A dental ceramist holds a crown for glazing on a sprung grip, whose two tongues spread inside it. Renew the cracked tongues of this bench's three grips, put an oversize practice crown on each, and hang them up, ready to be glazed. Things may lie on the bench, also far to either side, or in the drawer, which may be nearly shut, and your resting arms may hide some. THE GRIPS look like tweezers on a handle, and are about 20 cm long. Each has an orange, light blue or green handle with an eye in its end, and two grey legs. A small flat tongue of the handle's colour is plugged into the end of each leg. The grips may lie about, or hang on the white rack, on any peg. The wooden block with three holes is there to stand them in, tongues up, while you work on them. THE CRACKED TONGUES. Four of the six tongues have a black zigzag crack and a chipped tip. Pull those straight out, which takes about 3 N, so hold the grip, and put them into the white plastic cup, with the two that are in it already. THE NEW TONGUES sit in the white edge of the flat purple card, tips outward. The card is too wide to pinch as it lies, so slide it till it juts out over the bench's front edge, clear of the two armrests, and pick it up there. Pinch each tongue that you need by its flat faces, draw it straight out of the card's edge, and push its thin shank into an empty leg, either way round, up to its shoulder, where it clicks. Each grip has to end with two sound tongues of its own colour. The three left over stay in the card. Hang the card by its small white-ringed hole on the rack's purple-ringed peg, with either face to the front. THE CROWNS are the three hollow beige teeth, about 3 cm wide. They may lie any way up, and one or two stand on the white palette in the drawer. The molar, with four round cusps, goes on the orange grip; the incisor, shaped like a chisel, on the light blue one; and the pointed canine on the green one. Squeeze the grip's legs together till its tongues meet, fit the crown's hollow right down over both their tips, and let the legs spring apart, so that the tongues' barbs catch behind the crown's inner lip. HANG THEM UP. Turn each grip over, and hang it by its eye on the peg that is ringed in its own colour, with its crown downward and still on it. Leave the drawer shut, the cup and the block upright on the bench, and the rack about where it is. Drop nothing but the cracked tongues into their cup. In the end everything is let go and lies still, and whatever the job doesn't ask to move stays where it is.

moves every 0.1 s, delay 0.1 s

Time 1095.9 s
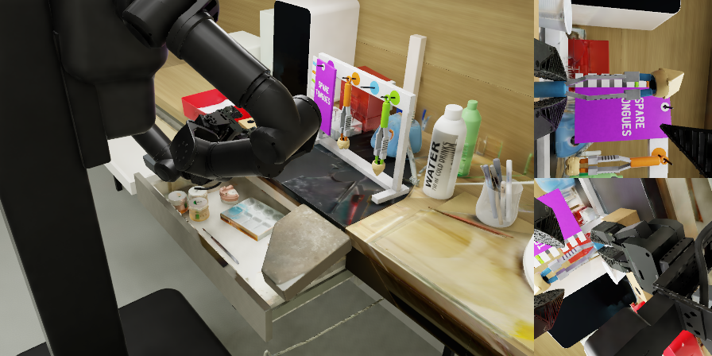C531 R486646564538531587438439549046e505597449 L507660586586477546547499412018e398626580

R484517484503503519492
R485517483502504518495 Le503499508
R483516484503503519493e487504488 Le503498508
R483515484504503519495e488502487
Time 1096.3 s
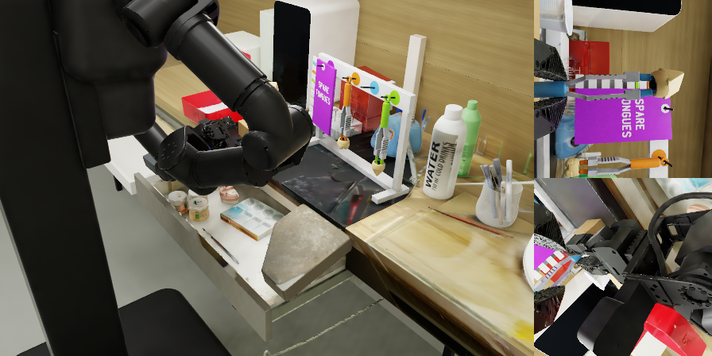C531 R481652559533536587456424548039e502599446 L507660586586477546547500412018e397625581

R487513484502504516494 L500485501
R488511487501503513500 L500470501
R490508489502503511500 L498461501
R494506492502502507500 L498473501
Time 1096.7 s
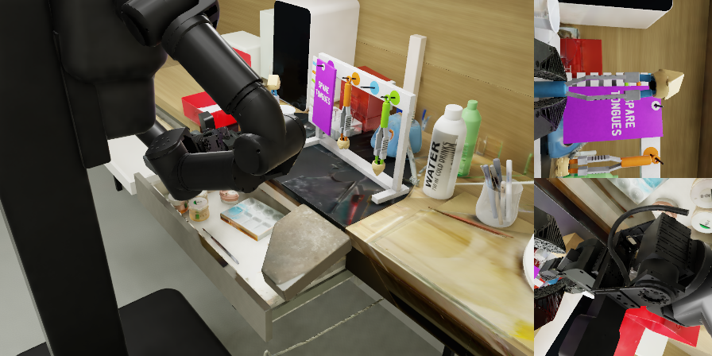C531 R476657554530540587475416547034e499600443 L508651586586476546547501412018e392625587

R491509489502503511500 L499482500506500501490
R488513486503505516500 L500485500513501503490
R484515482502505518493 L501488501516500503490
R484515482502505518493 L502492500518500503490
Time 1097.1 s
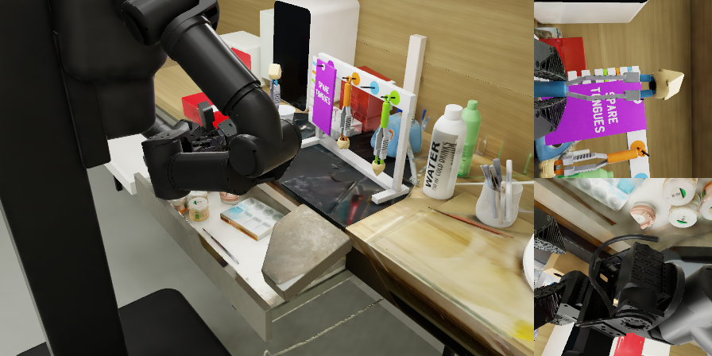C531 R471662549526543587495411545032e497599440 L508645586587473541546516413018e387623593

R485514482503506518491 L503494499519500503490
R485514483503506518494 L503495499519500503490
R485516483503506518493 L504494498519499503490
R487516483503506518495 L504493497519499502490
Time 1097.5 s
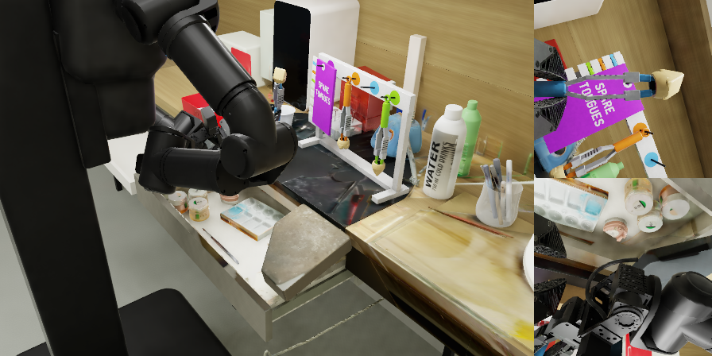C531 R462669541520546587526412540022e494596434 L510642585589466531544546423018e387622598

R487516482502506517493 L504492496518499502490
R489517481502506517495 L505493496518499502490
R489517483502506516493 L505492495517499502490
R494515486501505512495 L504493495515499502490
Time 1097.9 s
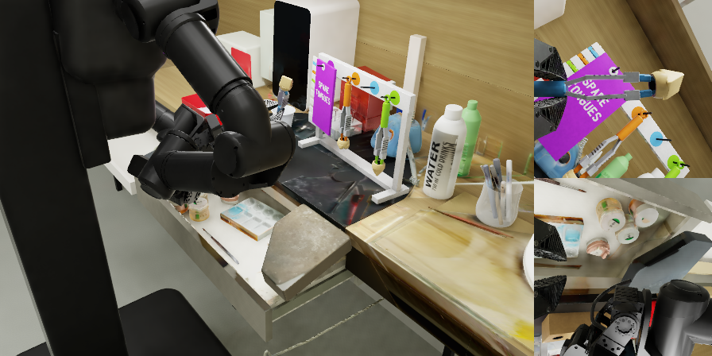C531 R457675535515547587548420535016e493594431 L513640584590463524543564437018e387621600

R494512489501504510500 L502494495511499501490e499500501
R498507493500502505500 L500497496506500500490e499500499
R499506494500502504500 L500498498504499500490
R498506495501502505500 L501498497505499500490
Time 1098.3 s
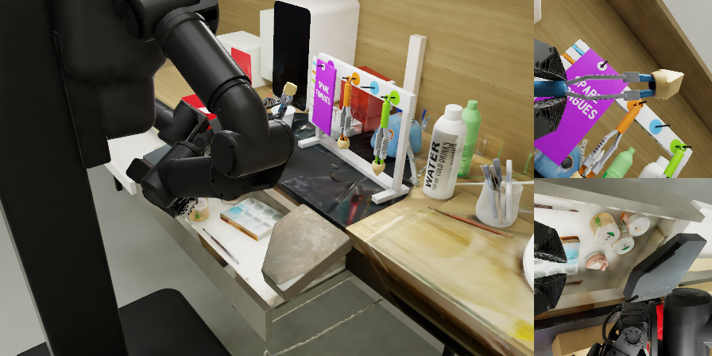C531 R454679532513548587559426532013e492593430 L514639583590462520543573447018e386621600

R499507494501502504500 L501496496505500500490
R500506495500502504500 L501496496505500500490
R499505495500502504500 L501496497505500500490
R500504495501502504500 L501498496505500500490
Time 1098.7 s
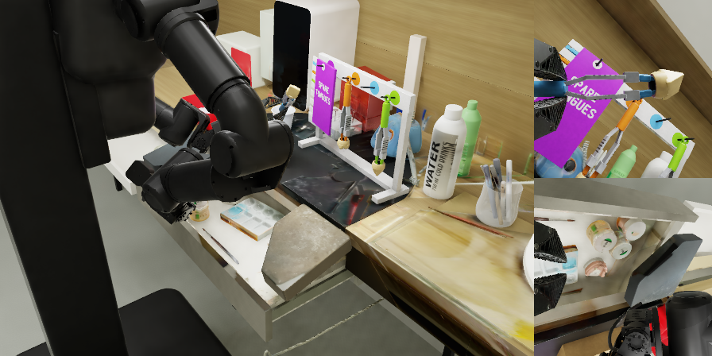C531 R452681530511548587565430530013e492593429 L515638582591462518542578453018e387620600

R499506495501502504500 L500497496504500500490
R501504497 L499498496
R502501499 L499498497
R502499500 L498499497
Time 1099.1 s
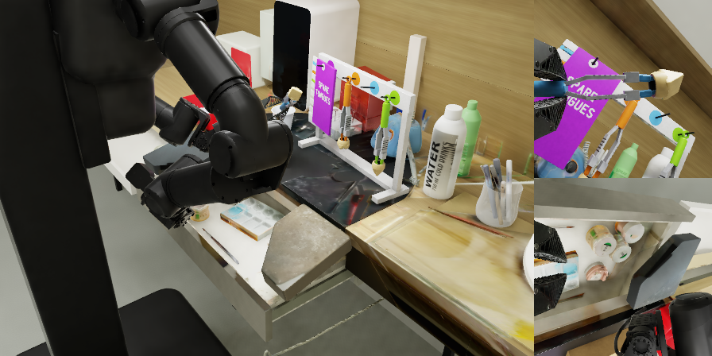C531 R452682529511548587567432530013e491593429 L516637582591462518542579455018e387620601

R502500500 L498499497
R502500500
R502500500
hold
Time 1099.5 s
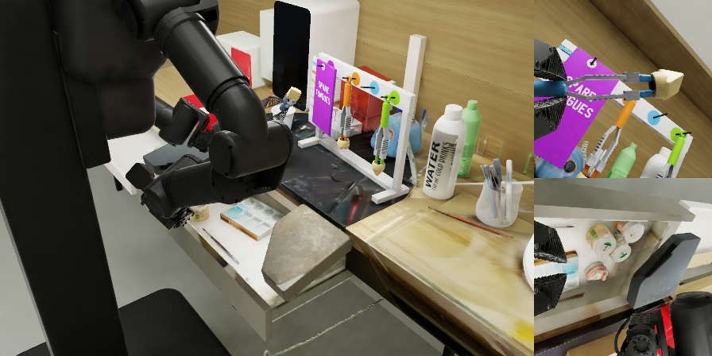C531 R452682529511548587567432529013e491593429 L515637581591462517542579455018e387620601

R496508494501503508495 L504497497509499501490
R490517488502505515495 L508495494517498503490
R489523484502505517494 L510493491519499503490
R488523485502505517500 L509493490519499503490
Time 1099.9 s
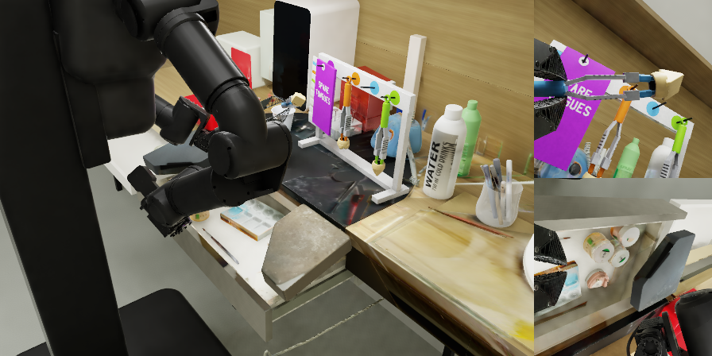C531 R449687525507547588580445523006e490595430 L518636579592462512539587472018e388620602

R490525486502506517495 L510494490519498504490
R491525488502506517500 L511494489519498504490
R493527489503505517500 L511494488519499503490
R494527490504504517500 L511494488518499503490
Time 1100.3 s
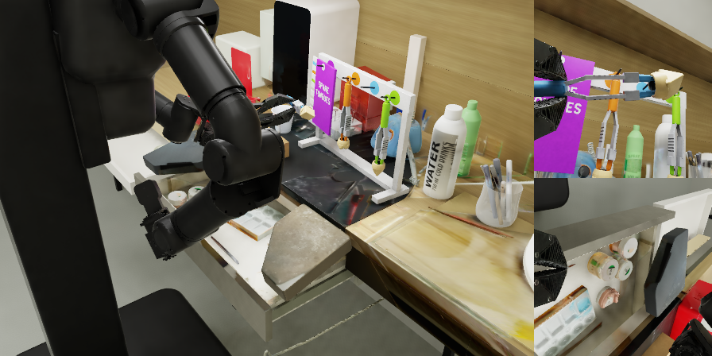C531 R445696521503545589593467514000e487600433 L522634576594466504534594499018e391619603

R497530491503504517500 L512495488518498504490
R497530493503504517500 L512496486519498504490
R501531496504503517500 L512496485519499504490
R501531498504503516500 L512498486519499504490
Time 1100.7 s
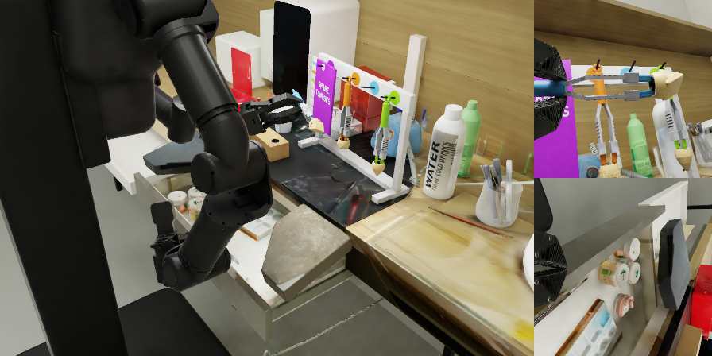C531 R446708517497539592600495506000e477611442 L527633570597474498526592529018e397618604

R502522500503502509500 L507497492511499502490
R495509501 L508498491511499502490e507500499
R495502501 L510499488516498504490
L512499487519498504490
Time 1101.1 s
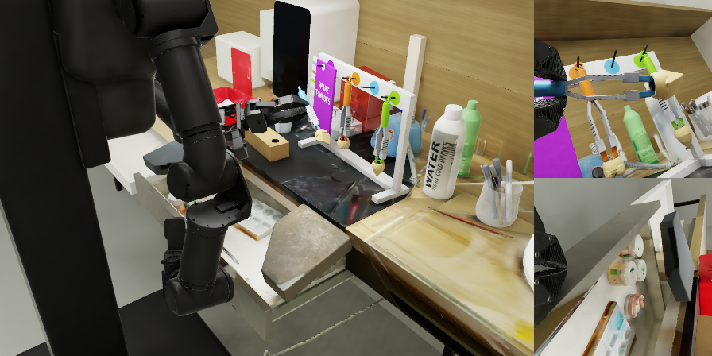C531 R446712518496537593600500504000e469618449 L531633566598480495520585548018e402617605

L513498487519498504490
L514498487519498504490
L513496485519498504490
L513497486519498505490
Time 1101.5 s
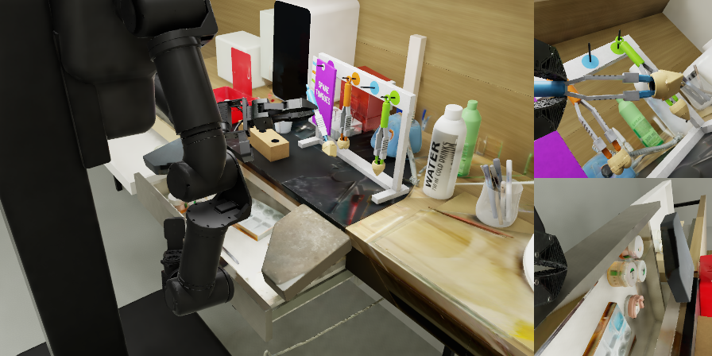C531 R445712518496537593600500505000e469618449 L536633562599488495512572568018e408615607

L514497485519498505490
L514495486519498504490
L514494485519498504490
L514494485518498505490
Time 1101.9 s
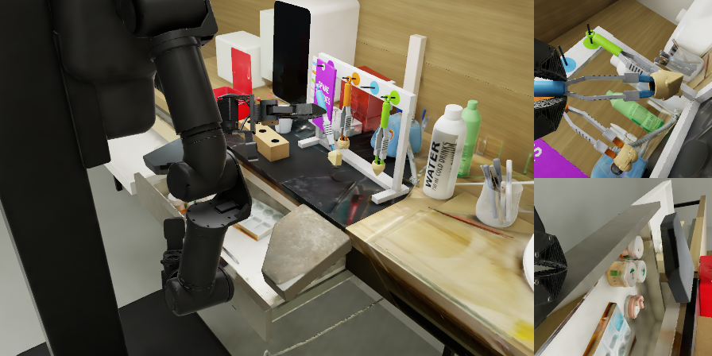C531 R445712518496537593600500505000e469618449 L541634557600498497503551586018e416611608

L514492484518498505490e518491500
L514491484518498505490e519491498
L515490487518497505490
L516488486518497505490
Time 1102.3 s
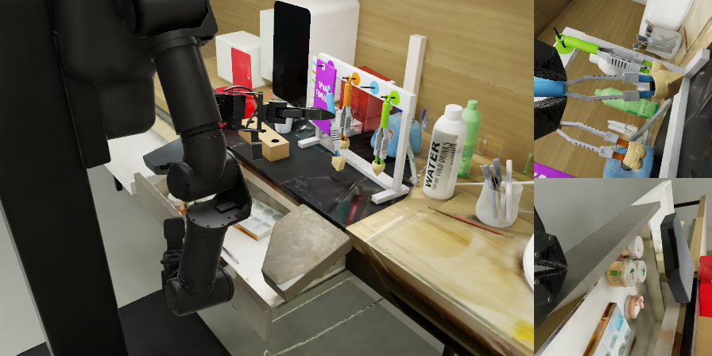C531 R445712518496537593600500505000e469618449 L546633552600509502495527596018e424606608

L516488484518498505490
L515489485516498505490
L514490489513498505490
L511492491510499504490
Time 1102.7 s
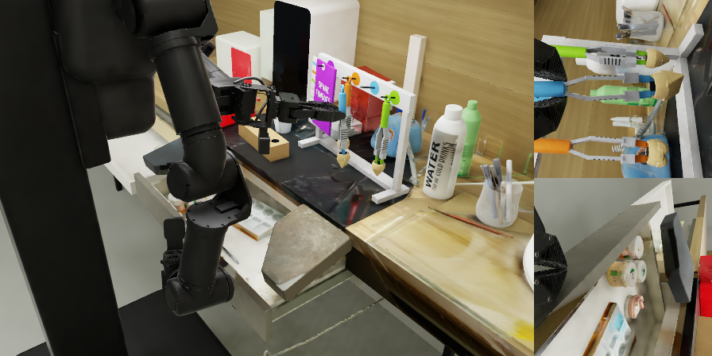C531 R445712518496537593600500505000e469618449 L552630547598517509490504599018e433601606

L508493494506499502490e507498493
L507496499503499501490e502503494
L507500502
L508501503501499500490
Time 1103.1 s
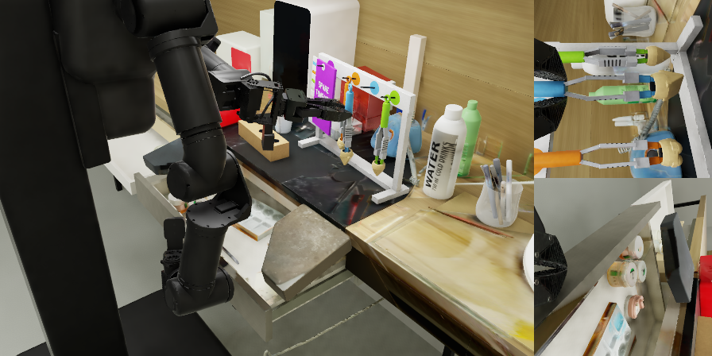C531 R445712518496537593600500505000e469618449 L555629546598519511490497599018e437599604

L508500502
L508500502502500501490
L506499502
L504497502
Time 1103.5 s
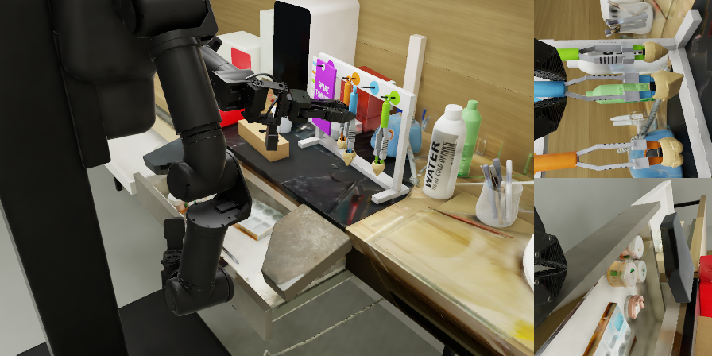C531 R445712518496537593600500505000e469618449 L557630547597520511490495599018e438599603

L502498500
L502499500
L501498500
L501499501
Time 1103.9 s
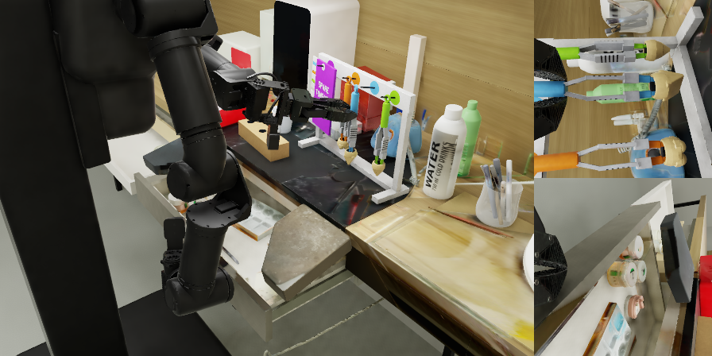C531 R445712518496537593600500505000e469618449 L558630547597519511490495599018e438599603

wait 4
L505501503497500500490
L511502507495500500490
L508503506496499500490
L506504504
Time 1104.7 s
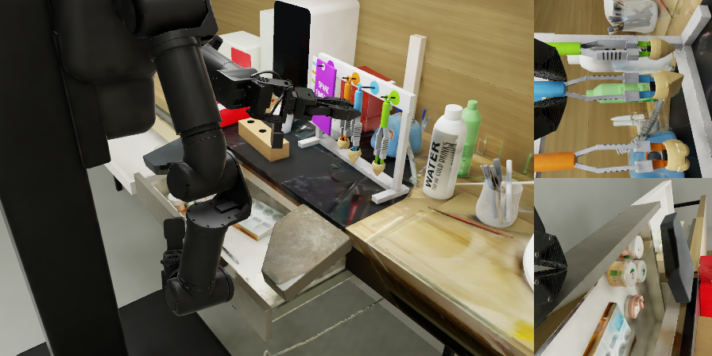C531 R445712518496537593600500505000e469618449 L561630549598519511489499599018e438599603

L506504502
L507503504
L506502503
L504501502
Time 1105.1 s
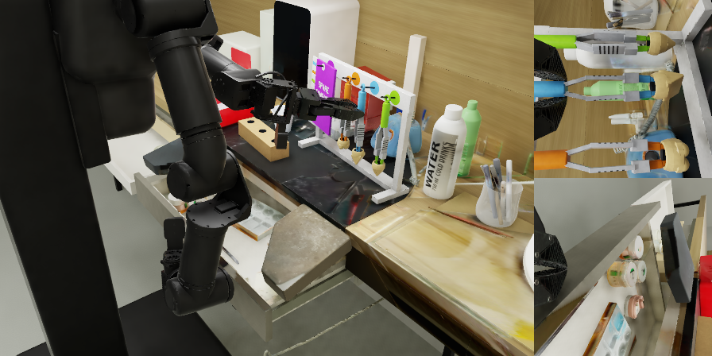C531 R445712518496537593600500505000e469618449 L563631550597520511489500599018e439599602

L504502502
L505502502
L506503503
L504502502e498504497
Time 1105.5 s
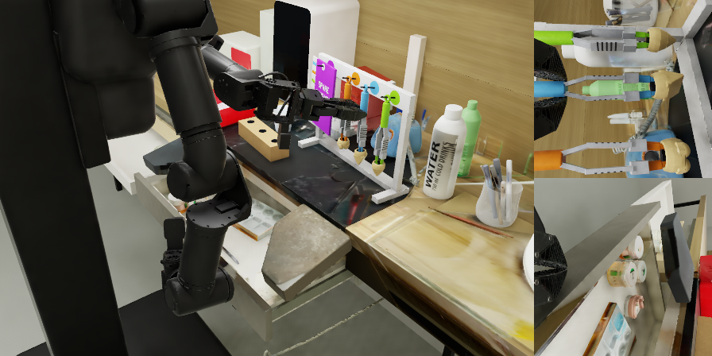C531 R445712518496537593600500505000e469618449 L565632551597520510489500599018e439599601

Le497504498
L499502499
L499501498
L499501498
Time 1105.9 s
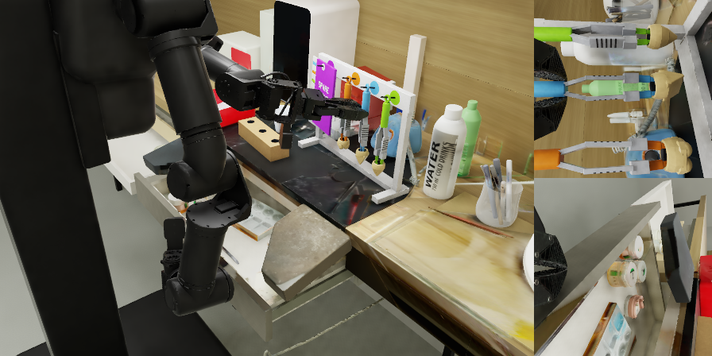C531 R445712518496537593600500505000e469618449 L566632551597520511489500599018e439600600

L499501499
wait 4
R506500503500502500500 L500500500500500500514
R511500507500504500500 L500500500500500500514
R514500508500505500500 L500500500500500500512
R515499508501505499500 L500500500500500500505
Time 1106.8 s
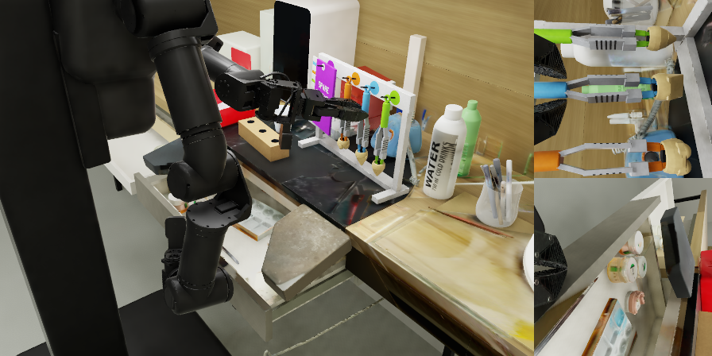C531 R447712519498538593600501501000e469617449 L566632551597520511489500599029e438600601

R518498509501506499500 L485498499
R520498509501507499500 L471495498
R519498508501506499500 L468496495
R521498510501507499500 L482499495
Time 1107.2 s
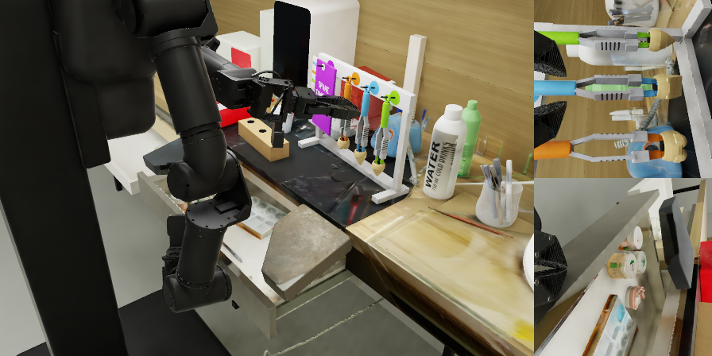C531 R450712520503537593600501497000e469617449 L557629551597519511489500599030e436600604

R524498512501508499500 L494501497
R527498514501509499500 L499502500
R529498515501510499500
R532498517502511498500
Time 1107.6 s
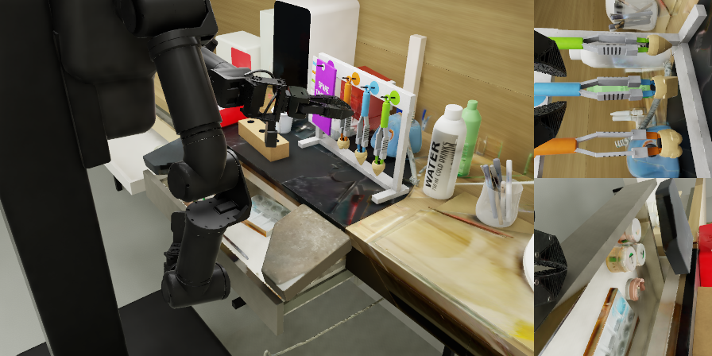C531 R455712524510537592599501488000e469618449 L556629551598519511489500599030e434601606

R534498519502512498500
R537497521501513498500
R538497522501513499500
R539497523501513499500 Le496504499
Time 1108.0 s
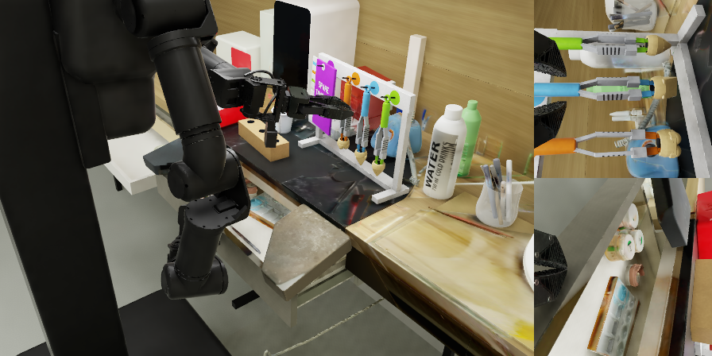C531 R465712531524537590597500475000e469618451 L556630551598520511489500599030e434601605

R539497523502514499500 Le496504499
R540497524502515498500
R539497523501515498500
R539496523502514499500
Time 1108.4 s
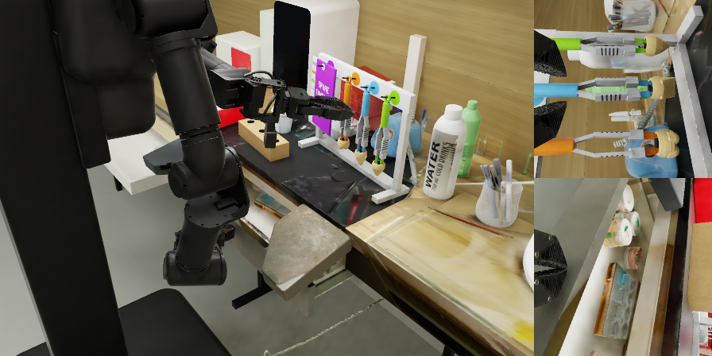C531 R476712539539536585591500458000e468620455 L556630550597520510489500599030e434602605

R538496523502514499500
R538496523502514498500
R538496523502514498500
R537495522502512498500
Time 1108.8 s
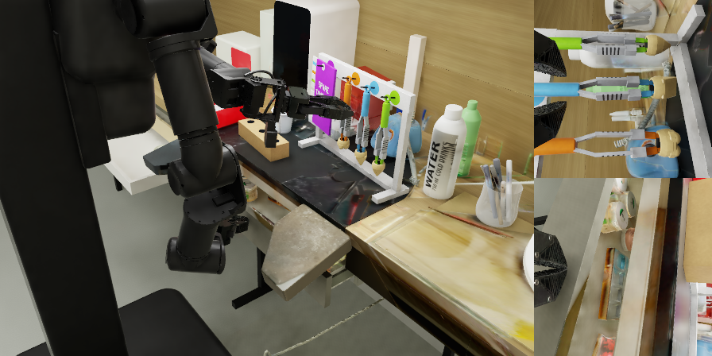C531 R487712548553534577582500443000e467622461 L556630551597520511489500599030e434602605

R536495521502511498500
R531494517502508499500
R527494514502505499500
R524494511501503499500
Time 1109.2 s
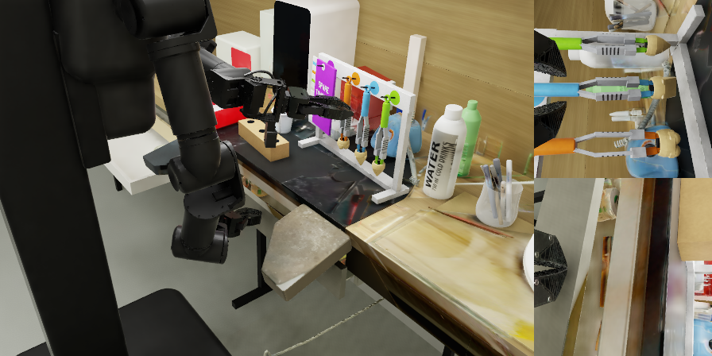C531 R496712553560534572577500436000e466623466 L556630550597520511489500599030e434602605

R526493512501503499500
R512497507502503498500
R500500500500500500500
R500500500500500500500
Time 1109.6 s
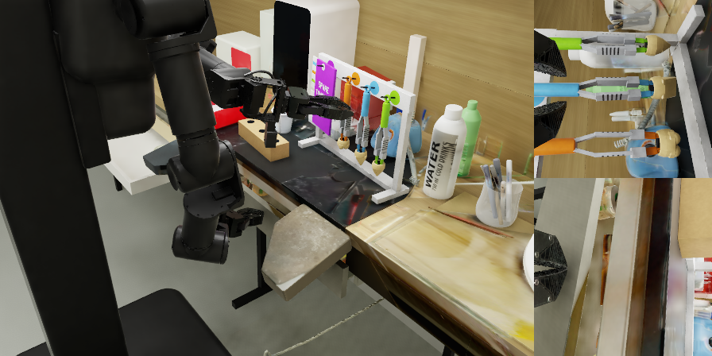C531 R496712553561533572577500436000e466623466 L556630550597520511489500599030e434602605

R508497500
R507499501
R505498502
R497498496500501500519
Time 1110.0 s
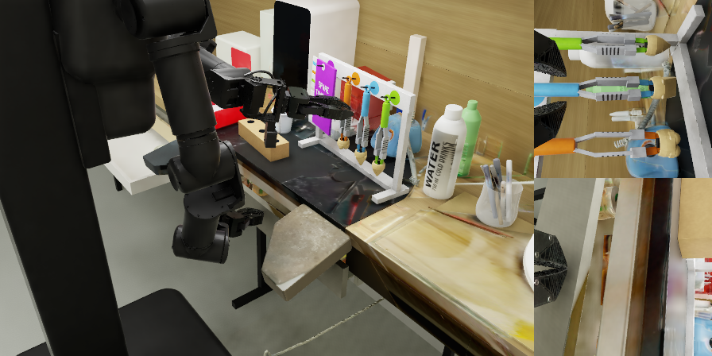C531 R496712553561534572577500436000e466623465 L556630550597520511489500599030e434602605

R491498492500501500519
R486499489500500500516
R488501492500499500507
R489502494500499500513
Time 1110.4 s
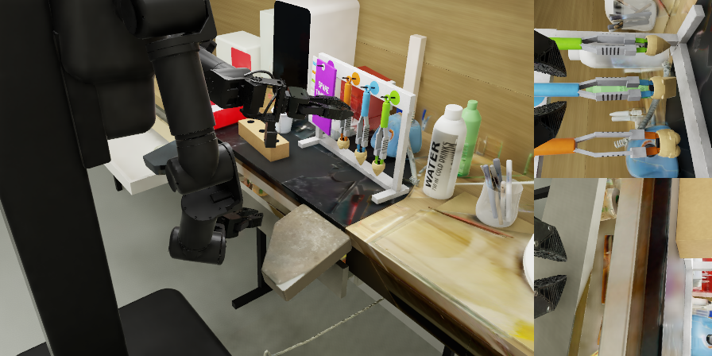C531 R493711550561533572576499435018e465623464 L556630550597520511489500599030e434602605

R489501494500500500512
R488501495500500501509
R490501495
R491500496
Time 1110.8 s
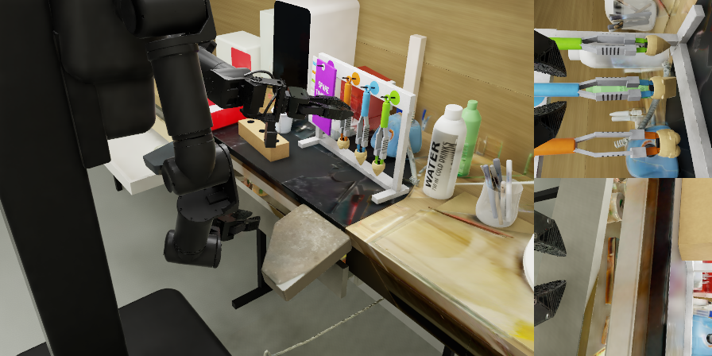C531 R490711548561533572576499435029e463623463 L556630550597520511489500599030e434602605

R491501495
R490500495
R492501496
R494501498
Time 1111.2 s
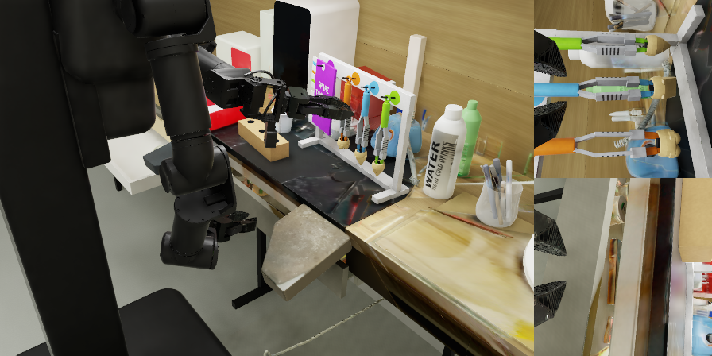C531 R488711547561533572576499435030e462623462 L556630550597520511489500599030e434602605

R497501499
R496500500
R497500501
R497500501
R497500500
R498500500
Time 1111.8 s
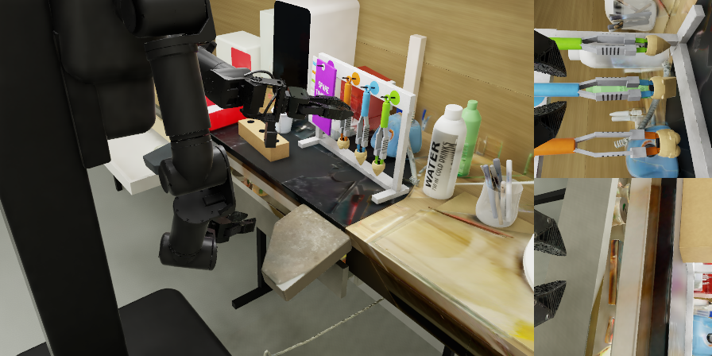C531 R488711546561533572576499435030e462623462 L556630550597520511489500599030e434602605

hold
hold
hold
hold
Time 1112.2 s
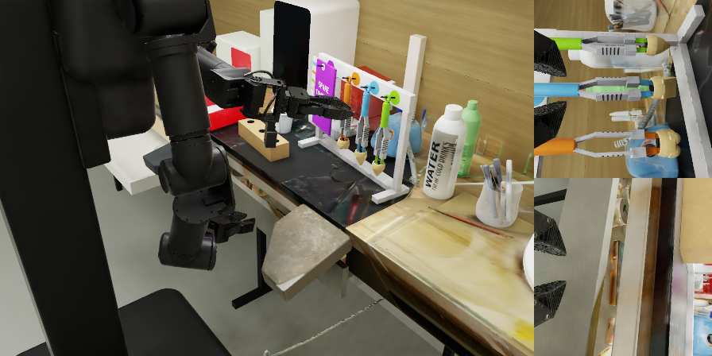C531 R488711546561533572576500435030e462623462 L556630550597520511489500599030e434602605

hold
hold
hold
hold
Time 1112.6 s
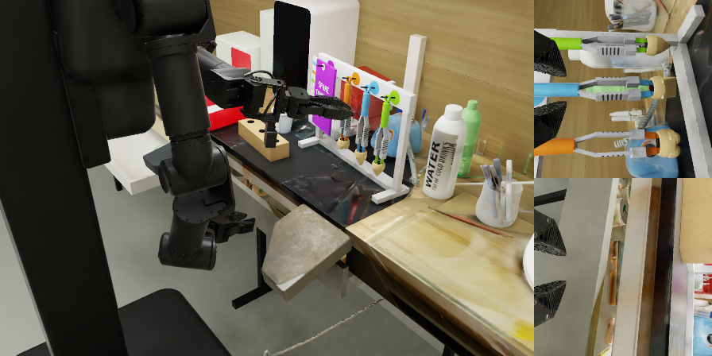C531 R488711546561533572576500435030e462623462 L556630550597520511489500599030e434602605

hold
hold
hold
hold
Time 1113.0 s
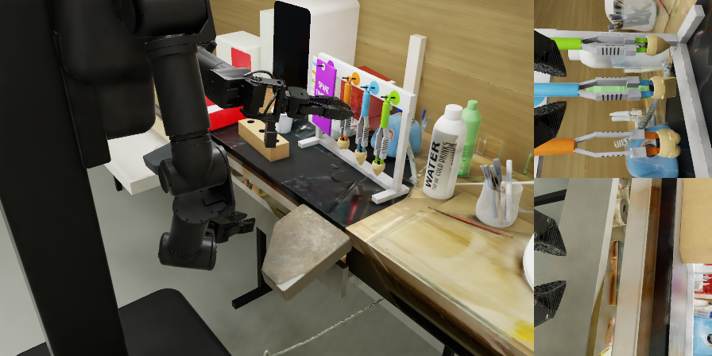C531 R487711546561533572576500435030e462623462 L556630550597520511489500599030e434602605

done
